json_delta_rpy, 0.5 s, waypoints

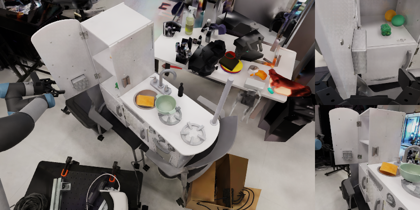R 716 357 332, 66 -56 -50, -65 -76 0, 85. Camera 47 -404 1304, 56 14 -81, 24 -97 -1

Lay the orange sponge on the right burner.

{"arm": {"position": {"x": -18.7, "y": -25.0, "z": 4.1}, "rotation": {"roll": 0.0, "pitch": -0.1, "yaw": -0.8}}}
